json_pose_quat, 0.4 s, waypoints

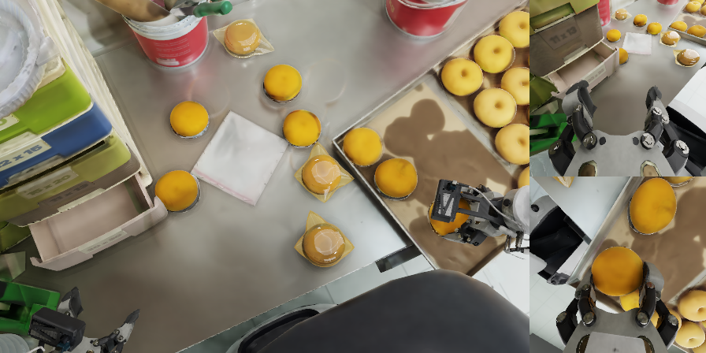R 219 -385 74, 29 32 -90, 75 -67 1, 78. L 329 247 178, 68 -62 -40, -67 -74 -1, 91. Camera 197 23 1001, 26 -12 -96, -42 -91 0
{"right": {"position": [0.219, -0.385, 0.074], "rotation": [0.088, -0.890, -0.399, -0.204], "gripper": 0.078}, "left": {"position": [0.329, 0.247, 0.178], "rotation": [0.196, 0.780, -0.303, 0.512], "gripper": 0.091}}

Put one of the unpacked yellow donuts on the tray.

{"right": {"position": [0.167, -0.387, 0.061], "rotation": [0.094, -0.879, -0.425, -0.192], "gripper": 0.075}}
